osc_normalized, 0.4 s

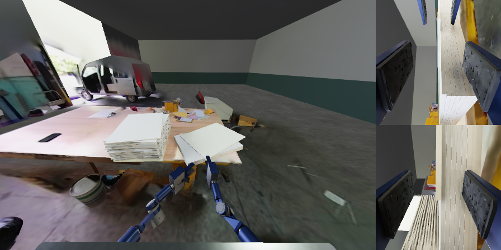R 671 -147 46, 100 6 1, 1 -1 -100, 46. L 602 -31 47, 73 -69 0, 2 1 -100, 46. Base. Camera 109 -1 640, 88 0 -47, 0 -100 0

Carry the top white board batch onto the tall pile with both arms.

[0.002, 0.006, -0.017, 0.001, 0.008, -0.007, 0.94, 0.000, 0.000, 0.000, 0.000, 0.000, 0.000, -0.07, 0.000, 0.000, 0.000]
